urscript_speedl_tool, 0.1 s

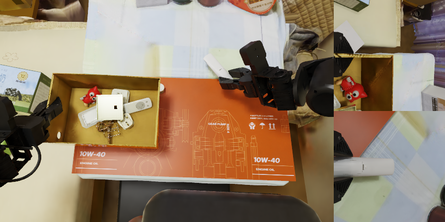R 208 701 290, -31 84 45, 82 0 58, 36. L -340 641 183, 5 71 70, 100 -1 -5, 4. Camera 776, 0 97 24, 100 0 0

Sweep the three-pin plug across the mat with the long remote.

speedl(in_tool([0.026, 0.058, 0.019, -0.08, -0.01, 0.15]), a=5) # right
rq_move(255) # right
speedl(in_tool([0.091, 0.020, 0.101, 0.00, 0.00, 0.00]), a=5) # left
rq_move(255) # left
